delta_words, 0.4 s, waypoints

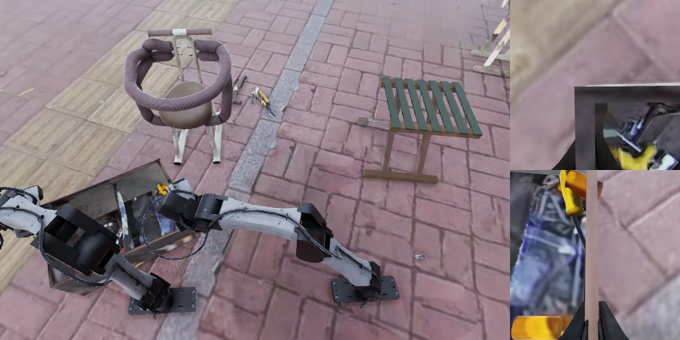R -210 812 424, -37 73 57, 83 -2 56, 6. L -631 823 383, -22 91 36, 88 3 47, 7. Camera 978, 0 82 57, 100 0 0

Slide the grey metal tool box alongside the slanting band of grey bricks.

R right 23 up 33 away 12 tipaway 1 cw 3 tipleft 2 close 6 L right 37 up 19 away 28 tipaway 4 cw 5 tipright 2 close 7
